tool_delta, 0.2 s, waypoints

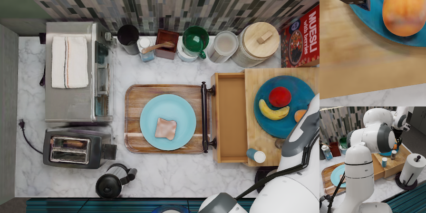R 556 904 5, 0 100 -1, 12 1 99, 88. Camera 1088, -1 100 5, 100 1 0

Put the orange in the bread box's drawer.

R500502520500500500501
